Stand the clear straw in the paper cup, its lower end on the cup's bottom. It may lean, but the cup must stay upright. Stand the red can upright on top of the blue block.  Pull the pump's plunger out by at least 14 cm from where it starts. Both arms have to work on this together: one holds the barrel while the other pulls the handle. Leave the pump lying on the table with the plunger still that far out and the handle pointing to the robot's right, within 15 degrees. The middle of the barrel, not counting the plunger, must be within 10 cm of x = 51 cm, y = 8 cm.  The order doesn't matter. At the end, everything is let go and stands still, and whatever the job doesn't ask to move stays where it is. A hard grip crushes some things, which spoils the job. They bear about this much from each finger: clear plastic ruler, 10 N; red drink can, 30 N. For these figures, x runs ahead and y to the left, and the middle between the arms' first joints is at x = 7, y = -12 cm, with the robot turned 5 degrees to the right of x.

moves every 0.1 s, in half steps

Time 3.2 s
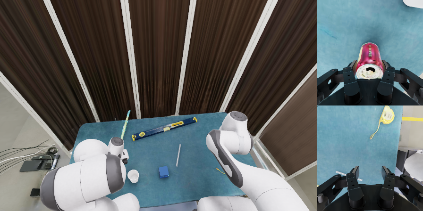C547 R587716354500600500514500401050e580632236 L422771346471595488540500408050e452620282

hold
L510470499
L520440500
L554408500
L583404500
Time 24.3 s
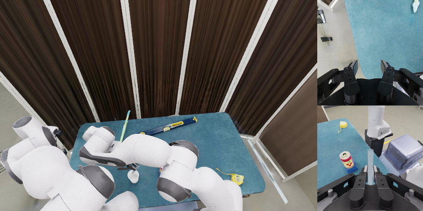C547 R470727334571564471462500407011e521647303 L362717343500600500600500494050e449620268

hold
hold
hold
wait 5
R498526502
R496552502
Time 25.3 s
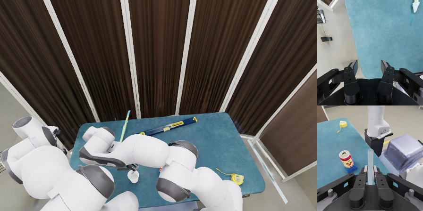C547 R469730334571564471462500407011e520648303 L362717343500600500600500494050e449620268

R494578503
R494580501
R494572501
R494566501
R496548502
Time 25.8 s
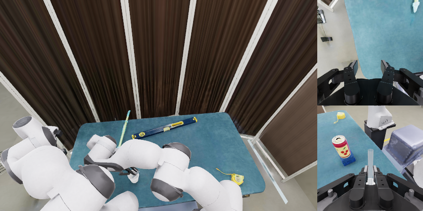C547 R468749335572564471463500407011e515655305 L362717343500600500600500494050e449620268

R496530502
R496510500
hold
R498500500500500502522
R500500500500500502522
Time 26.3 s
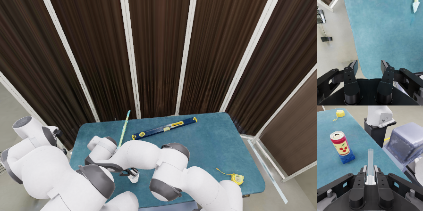C547 R468752335571564471463500407019e514657306 L362717343500600500600500494050e449620268

R500500500500500500519
R502500498500500500511
hold
hold
hold
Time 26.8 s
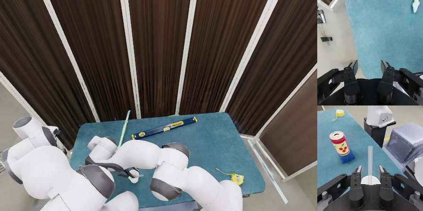C547 R468751335571564471462500407034e515656306 L362717343500600500600500494050e449620268

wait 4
R485476510
R468452518
R479438538501494510500
R504448551502488518500
R555470565503482529516 L518512522
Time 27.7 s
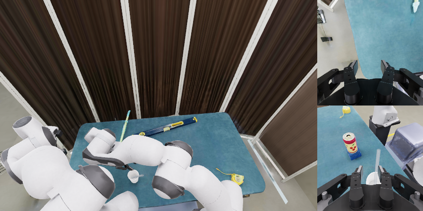C547 R466740344566572477469498405035e520651306 L362717344500600500600500494050e449620268

R580486572504478537516 L533526544
R596498574506478539513 L555546577
R595498569506478539500 L562558590
R586496570504476539500 L568560594
R588496571504476539500 L566556592
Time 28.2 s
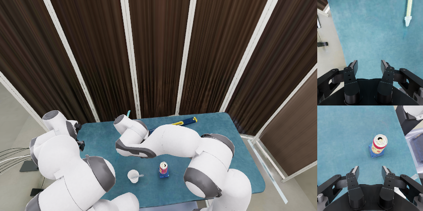C547 R489737364539592491491494401050e547629301 L378729364500600500600500494050e446620277

R588494575506478539500 L566556590
R586496572506478539500 L566556592
R581498566504478537500 L566556594
R573502561502480534500 L566554594
R547514542501488524500 L566556594
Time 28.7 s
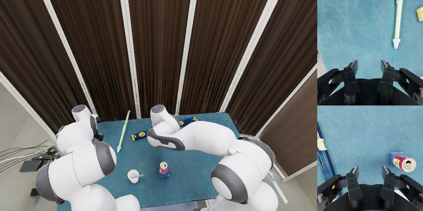C547 R511736382508600500512499401050e567622295 L397744388500600500600500494050e442624294

R526526523500494514500 L566556594
R501520506502496504500 L564556594
R497506506 L564554594
R500496504 L566556594
L566558594
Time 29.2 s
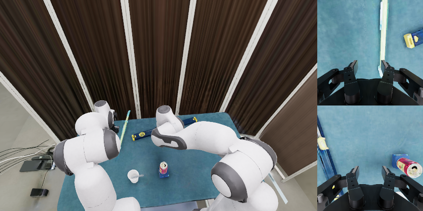C547 R512739384504600501514501401050e567622295 L416759412501600500600499494050e440633315

L560556590
L553554583
L532546554
L517542530
L499520510
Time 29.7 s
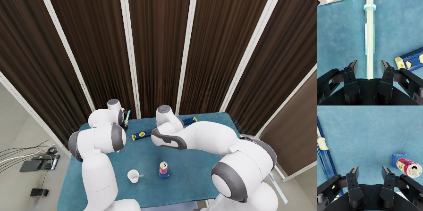C547 R512739384504600501514500401050e567622295 L426771427501600500600499494050e441644329

L497506506
hold
hold
hold
hold
L500528500
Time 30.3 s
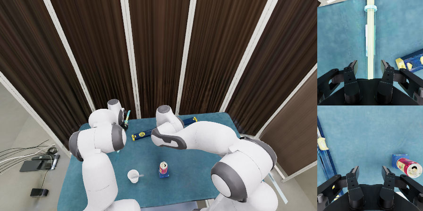C547 R512739384504600501514500401050e567622295 L426772427500600500600500494050e441645330

L502556500
L504568502
L503556506
L501520506
L500502504
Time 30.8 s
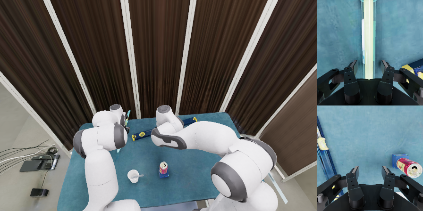C547 R512739384505600501514500401050e567622296 L427784427500600500600500494050e440650335

L498496502
hold
hold
hold
L500500500500500500460
L500500500500500500460
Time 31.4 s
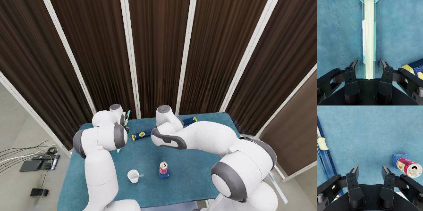C547 R512739384505600501514500401050e567622296 L427784427500600500600500494041e440650334

L500500500500500500460
L500498500500500500464
L500498500500500500474
L500498500500500500477
L500470498500506500477
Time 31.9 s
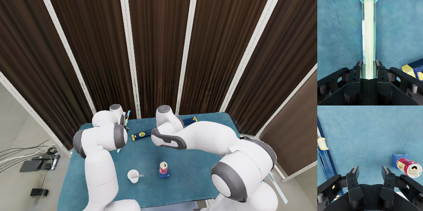C547 R512739384505600501514500401050e567622296 L427783427500600500600500493023e441649333

L502440496500510500477
L510414483500530498490
L517416472500548498490
L527444455500556498490
L533466445502558498490
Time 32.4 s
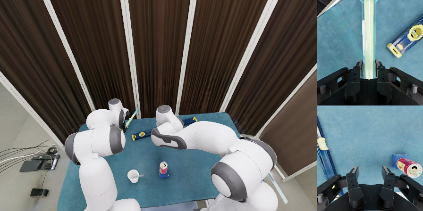C547 R512739384505600501514500401050e567622296 L431765421500600500590500456023e442638322

L542486436502558496490
L542492434502558496490
L542498432502556496490
L546502433504556496490
R488514513 L544512435504558496490
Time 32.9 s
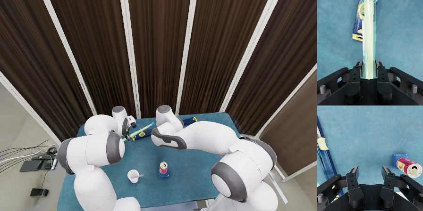C547 R512739384505600501514500401050e566623297 L443764403502600500553499415023e444630311

R477530527 L539518438502558498490
R456552549 L529536455502552498490
R447562560 L522552468502546498490
R449564557 L510556485502530498490
R460562548 L504550496502516498490
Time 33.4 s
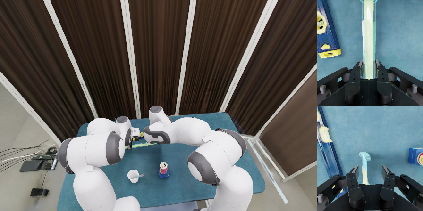C547 R501754397505600501514500401050e552630309 L450775392504600500516499401023e444630311

R479546528 L500520504502506498490
R488534513 L498504504
R496514502 L500496504
R498504500
hold
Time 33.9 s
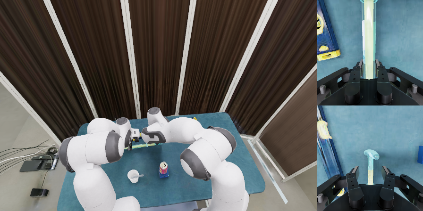C547 R499760399505600501514500401050e547634314 L450777393504600500515500401023e443631313

hold
hold
hold
R500522500
R498542500
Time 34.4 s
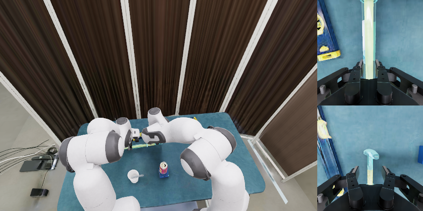C547 R499762399505600501514500401050e546634315 L450777393504600501515500401023e443631313

R498562502
R496564502
R498548502
R498536504
R498516504500500502460
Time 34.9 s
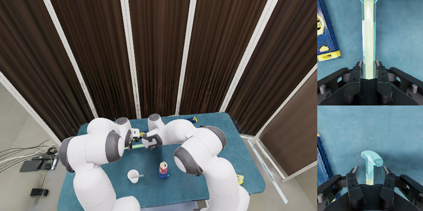C547 R499775399504600501514500401048e542639319 L450777393504600501515500401023e443631313

R498506502500500500460
R500500502500500500460
R500500500500500500462
R500500502500500500471
R500500500500500500480
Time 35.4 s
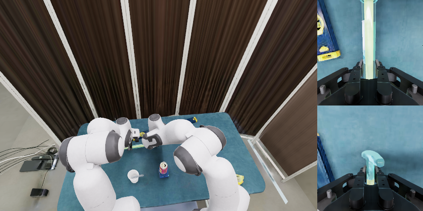C547 R499776399504600501514500401015e542640320 L450777393504600500515500401023e443631313

R528500503498500500484
R555498508498500500484
R585498512500500500484 L498502500
R591498513
R589500510 L498504498
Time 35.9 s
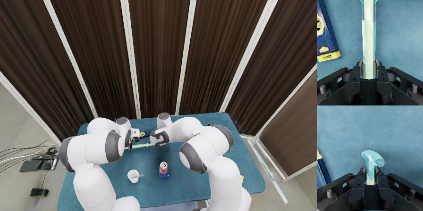C547 R515775401504600500514500401015e548637320 L450777393505600500515500401023e443631313

R589500512 L498504500
R589500512
R587500512 L498502500
R568504508 L498508500
R550512506 L498514500
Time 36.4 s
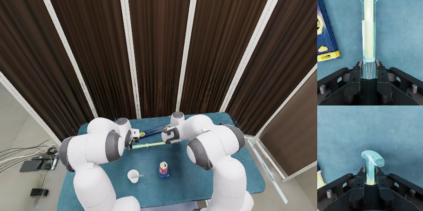C547 R536775404504600500514500401015e555635321 L450778393505600500514500401023e443632314

R520520502 L500522500
R506524503 L500526502
R498516502 L500516502
R500506502 L502504502
L502498502
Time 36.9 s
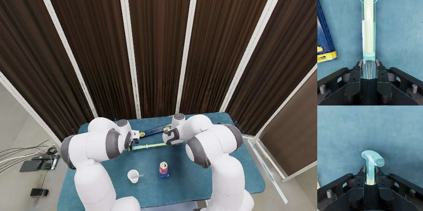C547 R538779405504600501514500401015e555636323 L449782393505600501514500401023e442634317

hold
hold
hold
R500500500500500500540 L502500500500500502540
R500500500500500500540 L502498500500500502540
R500498500500500500540 L502498500500500500540
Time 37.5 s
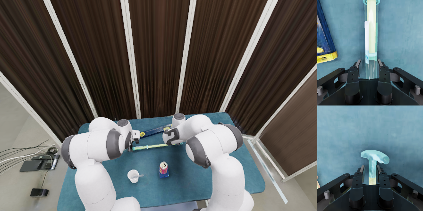C547 R538779405504600501514500401029e555636323 L450782393504600501515500401038e443634317

R500498500500500500539 L500498498500500500531
R500498500500500500530 L500500498500502500521
R500500500500500500522 L502500498500502500512
R500464500500500500514 L502462500
R500428500500500500506 L500426500
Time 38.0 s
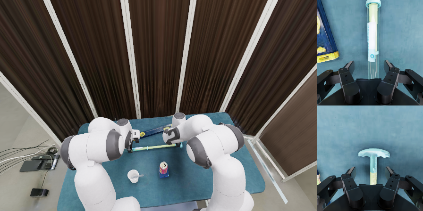C547 R537775405503600501514500401064e556634321 L450777393504600501514500401064e444632313

R502380498 L500380496
R502364496 L501368494
R502386498 L502388496
R502414500 L500414498
R502468500 L500466500
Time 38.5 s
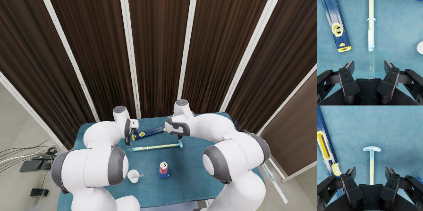C547 R538746405503600501514500401064e566625306 L450749393503600501514500401064e451623294

R502494500 L500492500
R502506500 L500508500
R502502504 L500504502
hold
hold
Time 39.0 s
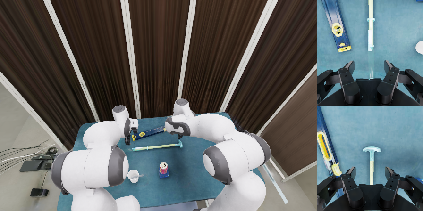C547 R538746404504600501514500401064e566625306 L450749392504600500514500401064e451622293

hold
hold
hold
hold
hold
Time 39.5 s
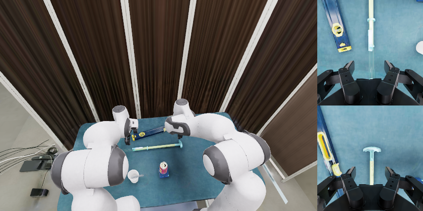C547 R538746405504600501514500401064e566625306 L450749393504600501514500401064e451622293

hold
hold
hold
hold
hold
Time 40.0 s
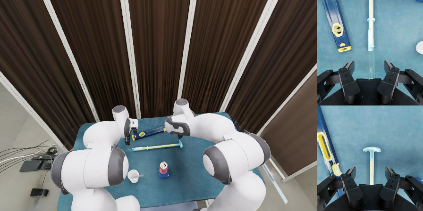C547 R538746405504600501514500401064e566625306 L450749393504600501514500401064e451622293

hold
